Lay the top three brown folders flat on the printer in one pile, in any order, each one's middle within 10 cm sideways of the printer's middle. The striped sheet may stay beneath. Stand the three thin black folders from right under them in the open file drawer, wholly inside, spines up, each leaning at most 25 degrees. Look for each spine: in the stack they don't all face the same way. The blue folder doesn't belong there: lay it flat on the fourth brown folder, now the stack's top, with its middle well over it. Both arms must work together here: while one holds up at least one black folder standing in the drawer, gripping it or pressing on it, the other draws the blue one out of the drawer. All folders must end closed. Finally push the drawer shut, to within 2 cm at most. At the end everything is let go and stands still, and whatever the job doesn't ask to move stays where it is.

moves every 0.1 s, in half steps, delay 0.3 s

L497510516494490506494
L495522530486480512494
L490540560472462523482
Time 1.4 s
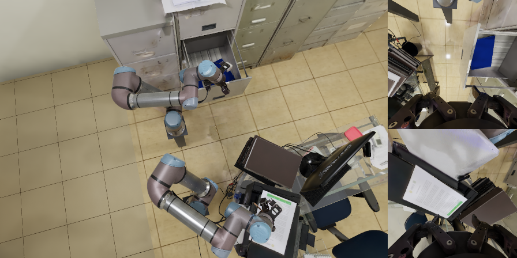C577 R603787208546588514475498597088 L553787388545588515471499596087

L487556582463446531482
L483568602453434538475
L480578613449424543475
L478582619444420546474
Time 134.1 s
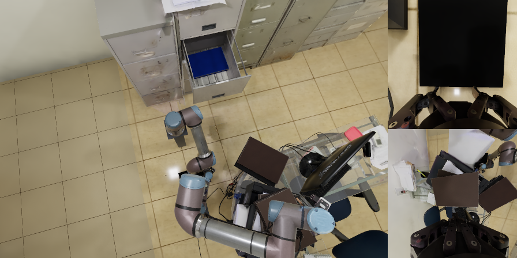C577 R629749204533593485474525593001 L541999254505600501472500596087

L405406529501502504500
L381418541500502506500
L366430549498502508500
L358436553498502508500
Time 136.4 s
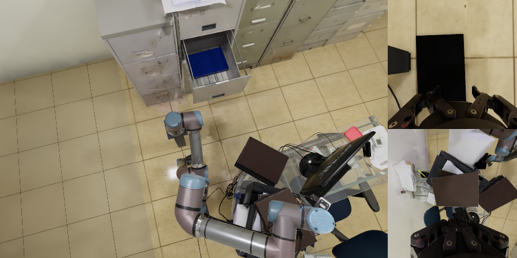C577 R629749204533593485474525593001 L510999264500600500479500598087

L464536537497602495500
L461536538496606492500
L461536538496608492500
L459536538496608492500
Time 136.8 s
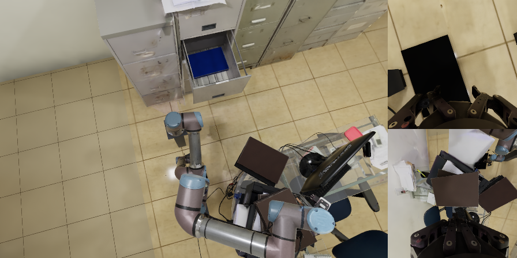C577 R629749204533593485474525593001 L506999267501600498511502599087

L459536538496608492500
L461536538497608495500
L461536538497606495500
L464536537497602495500
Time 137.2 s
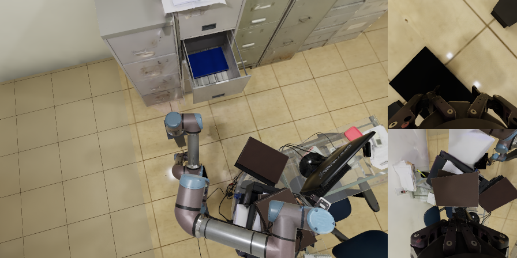C577 R629749204533593485474525593001 L501999271503600496553502585087

L467540532497588495500
L473544525497574495500
L482550517499550497500
L490554512499532497500
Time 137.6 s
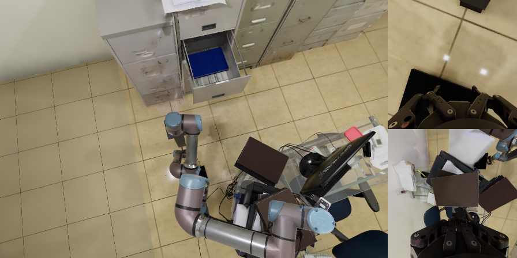C577 R629749204533593485474525593001 L496999275502600493584502554087

L496556505501518498500
L499556504501508498500
L501556503
L501556503
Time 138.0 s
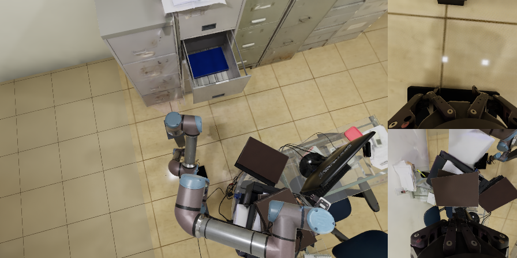C577 R629749204533593485474525593001 L494999277502600492595501532087

L501544503
L501530503
L504518495
L507510485
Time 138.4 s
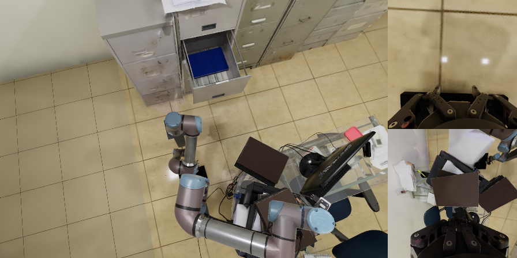C577 R629749204533593485474525593001 L494999276502600492596500529087

L509506478
L511504472
L511502464
L510500459
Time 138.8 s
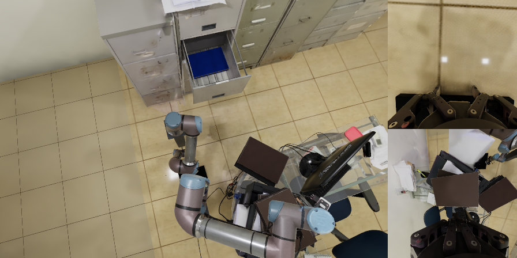C577 R629749204533593485474525593001 L494999276502600492596500529087

L510500459
L510500459
L510500459
L510500459
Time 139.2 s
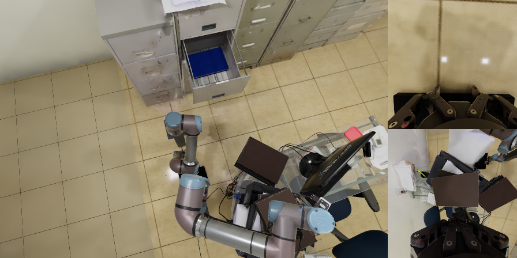C577 R629749204533593485474525593001 L495999272502600492596500529087

L509498463497500501500
L507498464
L504498474
L503498482
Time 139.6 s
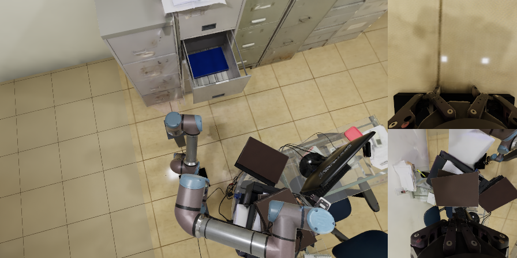C577 R629749204533593485474525593001 L496999267502600492596500529087

L502498488
L502498494
L501500496
hold
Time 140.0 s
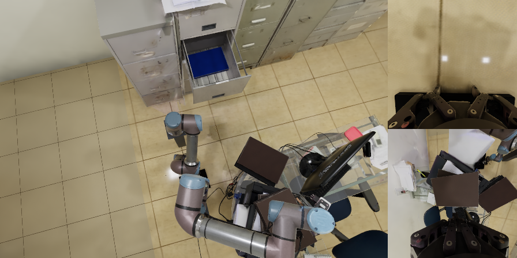C577 R629749204533593485474525593001 L497999264502600491596501529087

hold
hold
hold
hold
hold
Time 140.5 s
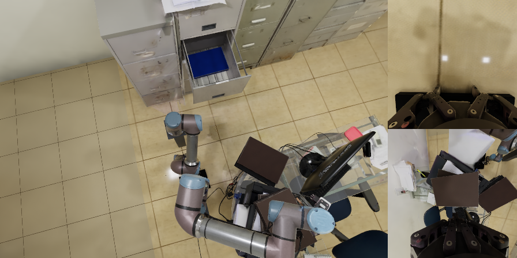C577 R629749204533593485474525593001 L497999264502600491596501529087

hold
L501500496
L503500490
L504500487
L506500481
L503498482
L503498484
L501498490
L500498492
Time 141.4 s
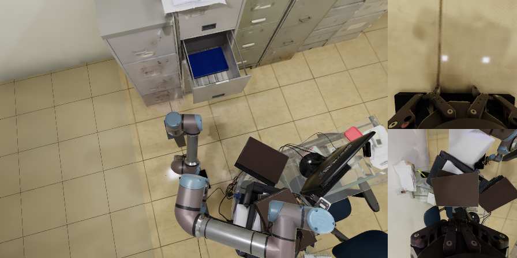C577 R629749204533593485474525593001 L497999263502600491596501529087

L500498494
L499498496
hold
hold
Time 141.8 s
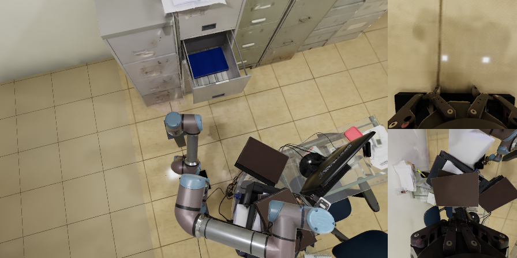C577 R629749204533593485474525593001 L498999262502600491596501529087

hold
hold
hold
hold
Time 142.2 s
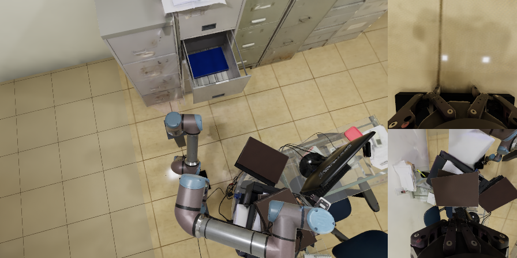C577 R629749204533593485474525593001 L498999261502600491596501529087

L497492510
L497482518
L500458519
L505434516
L534436511502498501484
L566442504502498501484
L602458500506496502465
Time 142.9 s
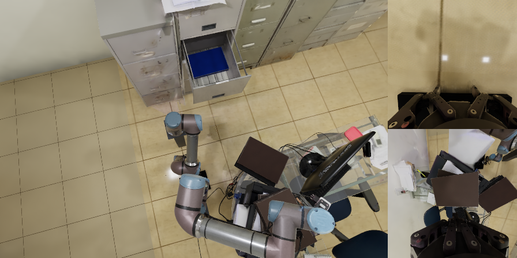C577 R629749204533593485474525593001 L497999262502600491596501529087

L633472497508494500465
L652480495510494501460
L663486494510492501461
L670488492510492503460
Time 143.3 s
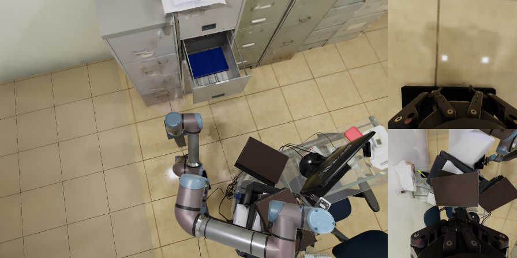C577 R629749204533593485474525593001 L504999262502600492595501530071

L672490492510492503461
L655500493510494503464
L638510494510494503469
L599528497508496502482
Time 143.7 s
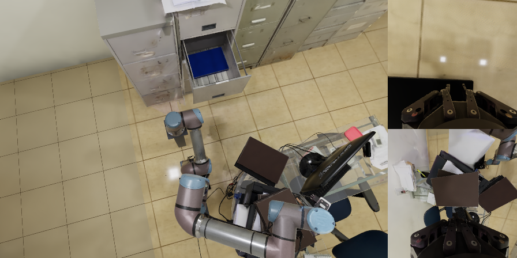C577 R629749204533593485474525593001 L523999261501600496594500533034

L566542497504498501487
L535552500
L515562507
L505548506
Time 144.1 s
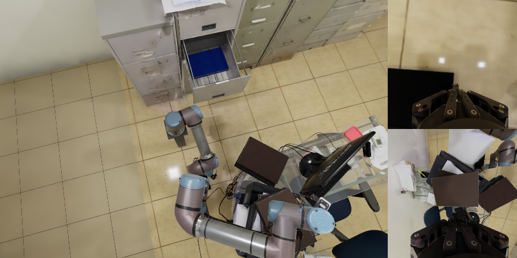C577 R629749204533593485474525593001 L539999260500600499594500535001

L500534506
L490522505
L480512502
L470508510
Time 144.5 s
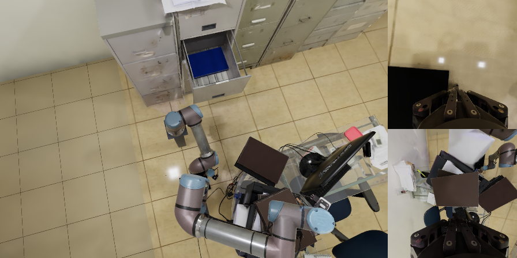C577 R629749204533593485474525593001 L542999259500600499594500535000

L462506515
L459504525
L456504535
L452504540
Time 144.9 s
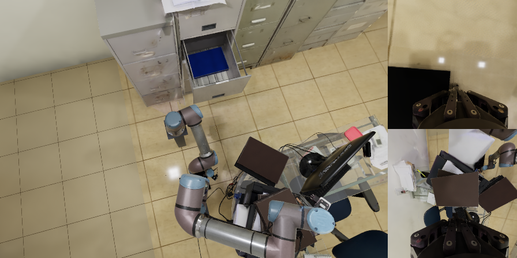C577 R629749204533593485474525593001 L541999259500600499594500535000

L451504544
L449504545
L447504544
L443504543
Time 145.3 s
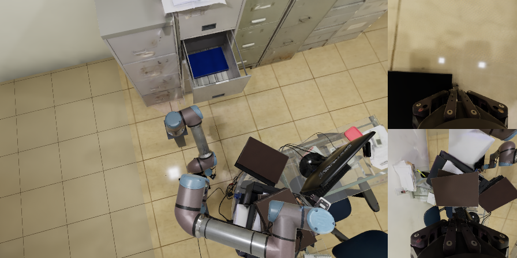C577 R629749204533593485474525593001 L536999261500600499594500535000

L441504541
L440504538
L441504536
L461492532
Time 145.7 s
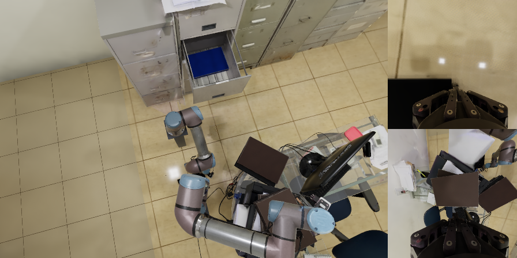C577 R629749204533593485474525593001 L530999266500600499594500535000

L481478528
L489456515
L492434498
L503434463498498499500
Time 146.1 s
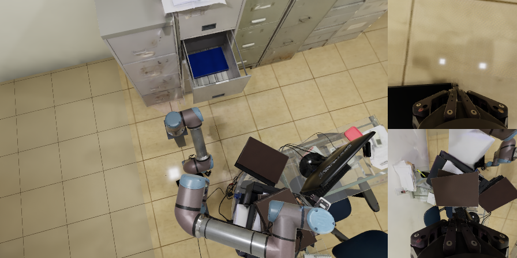C577 R629749204533593485474525593001 L524999269500600499594500535000

L511444436494496498500
L524458407492496500500
L535468385488496498500
L541476373488494498500
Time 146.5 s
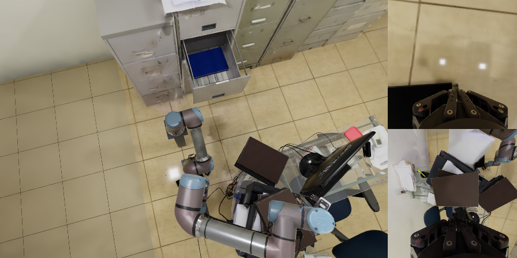C577 R629749204533593485474525593001 L523999269500600499593500536000

L547480362486494498500
L550482358487494496500
L550482357487494496500
L551482355487494496500
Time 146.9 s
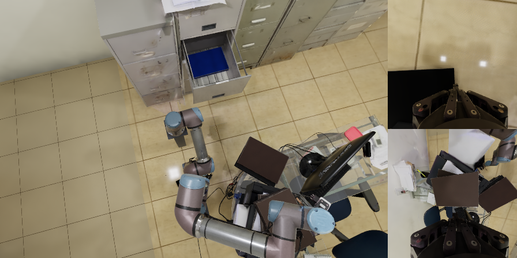C577 R629749204533593485474525593001 L527999256501600495593501537000

L550482357487494496500
L547484368487494496500
L543486381489494496500
L530490417492496498500
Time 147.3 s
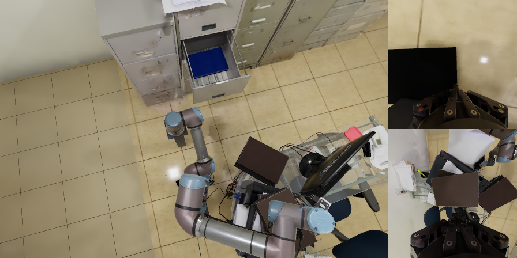C577 R629749204533593485474525593001 L532999239503599489592502539000

L519496451
L511502478
L506504494
L502504501
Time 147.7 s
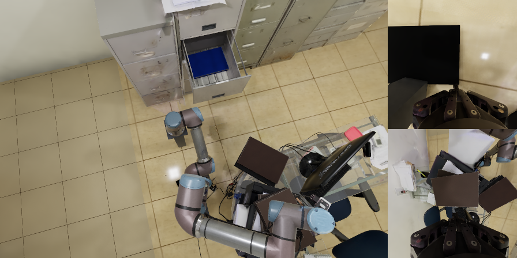C577 R629749204533593485474525593001 L537999224504599484591503541000

L501504504
L500504506
L498502506
L499502504
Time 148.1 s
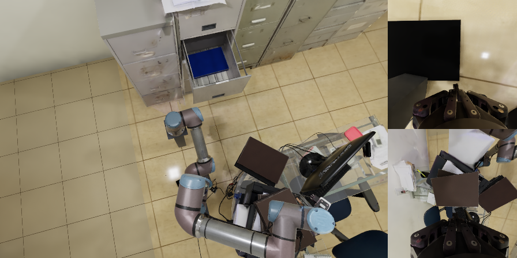C577 R629749204533593485474525593001 L538999222505599483591503541000

hold
hold
hold
hold
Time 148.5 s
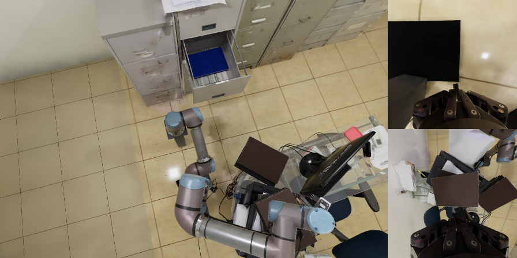C577 R629749204533593485474525593001 L538999222505599484591503542000

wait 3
L496512484
L492526472499500497500
L488540457
L487550448497500495500
L486554452497500495500
L488556457
L490552470499498496500
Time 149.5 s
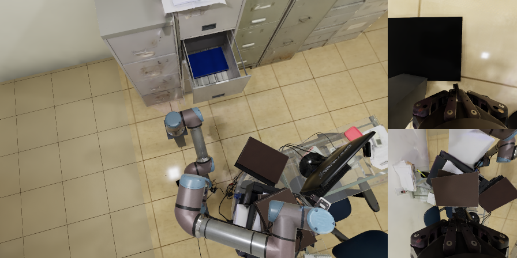C577 R629749204533593485474525593001 L538999220505598483591502542000

L495548482
L497544491
L499540496
L499530497
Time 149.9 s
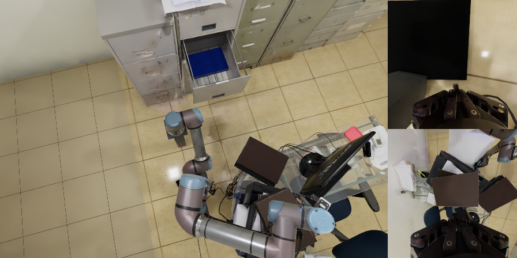C577 R629749204533593485474525593001 L536999214507598482591501542000

L501520498
L496510507
L493506517
L494502532502496501500
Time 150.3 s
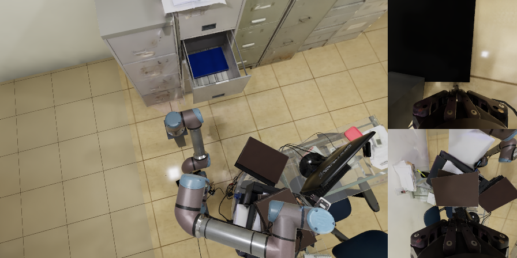C577 R629749204533593485474525593001 L536999214508598483591500542000

L495500544502494501500
L498496547502490501500
L500498554502488501500
L502498561504486501500
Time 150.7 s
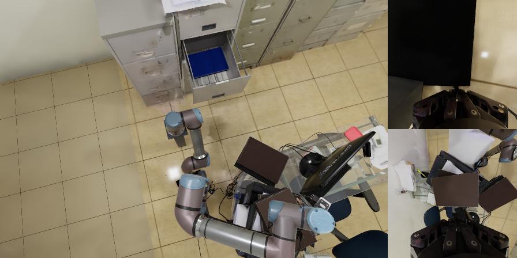C577 R629749204533593485474525593001 L535999216508598483590500543000

L503498564504486501500
L499498573504484501500
L496496582504482501500
L490496593506478502500
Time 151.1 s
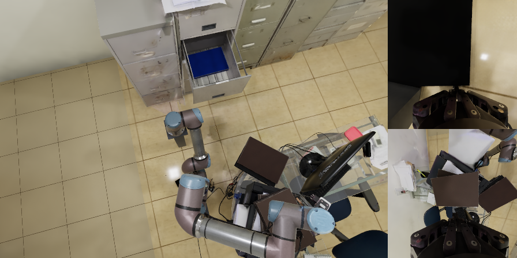C577 R629749204533593485474525593001 L535999223508598485588500547000

L486496600506476502500
L478496604506476502500
L473498607506474502500
L467498607505474504500
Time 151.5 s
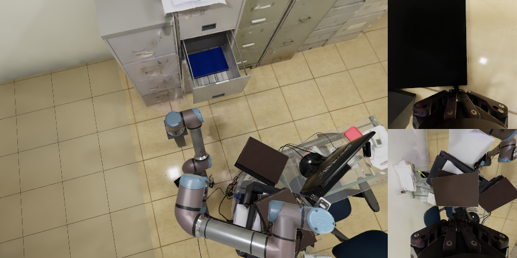C577 R629749204533593485474525593001 L534999233509599487585500553000

L461498605505474504500
L456498602505474504500
L452498600505474504500
L447498599505474504500
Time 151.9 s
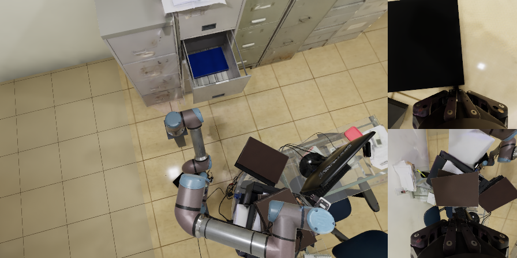C577 R629749204533593485474525593001 L531999246509599491579499562000

L445498596505474506500
L440498594505474506500
L435500595505476506500
L431500594505476506500
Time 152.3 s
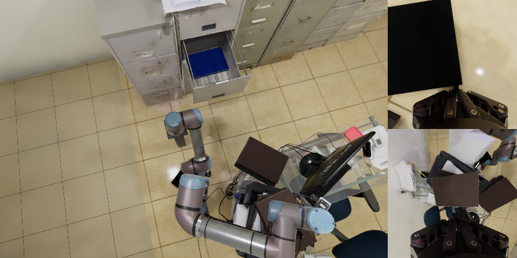C577 R629749204533593485474525593001 L525999258508599494571499570000

L431500590505476506500
L431500581505478506500
L433500576503478505500
L435500570503480505500
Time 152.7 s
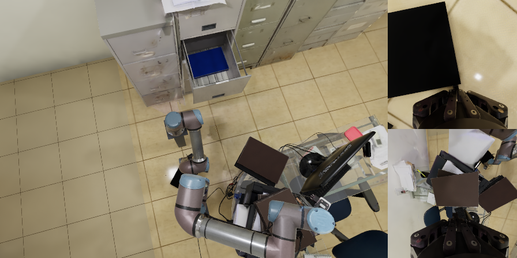C577 R629749204533593485474525593001 L518999269506600496564499577000

L436500564503480505500
L461486546503486505500
L485472529501490503500
L500442513501496503500
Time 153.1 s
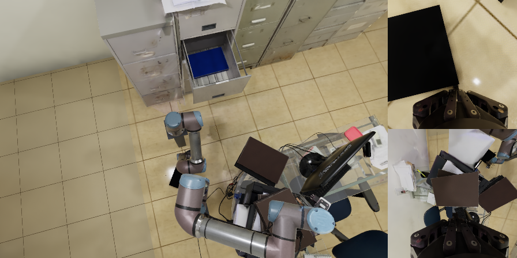C577 R629749204533593485474525593001 L510999279505600498556499583000

L507416498499502502500
L500418479498518506514
L493426469497534510510
L479444454495556515524
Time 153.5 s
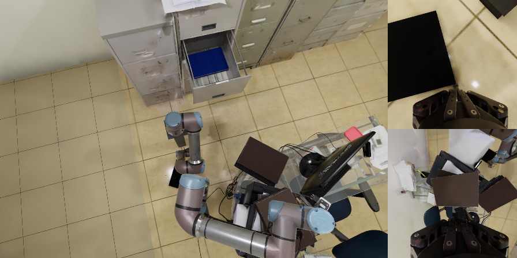C577 R629749204533593485474525593001 L506999284503600499552499585000

L470458442494572519524
L462468434494586521525
L457472428493594523527
L456474426492598525530
